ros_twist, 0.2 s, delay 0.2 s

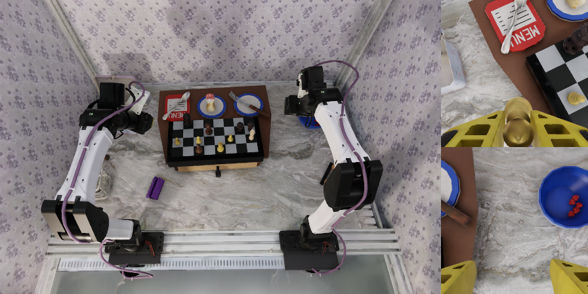R 419 -281 228, 54 -2 -84, -7 -100 -2, 55. L 354 254 259, 57 -23 -79, -38 -93 0, 17. Camera -171 -6 974, 50 1 -86, -1 -100 -1

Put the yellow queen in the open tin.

right_twist: {linear: {x: 0.108, y: 0.229, z: -0.034}, angular: {x: 0.02, y: -0.22, z: 0.48}}
right_gripper: {position: 0.056}
left_twist: {linear: {x: 0.144, y: 0.204, z: -0.094}, angular: {x: 0.07, y: 0.25, z: 0.44}}
left_gripper: {position: 0.000}
